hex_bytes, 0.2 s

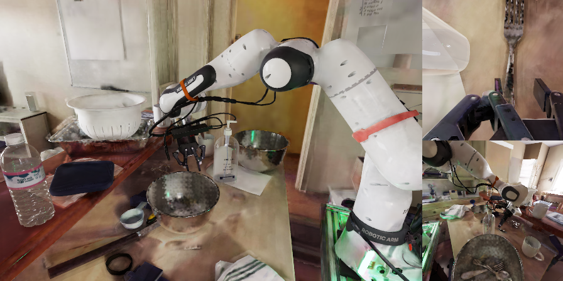R -56 480 853, 25 92 -29, -94 16 -30, 43. Camera 528, 1 38 93, 100 -3 0

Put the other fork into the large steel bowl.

8067FF7FE800800800851
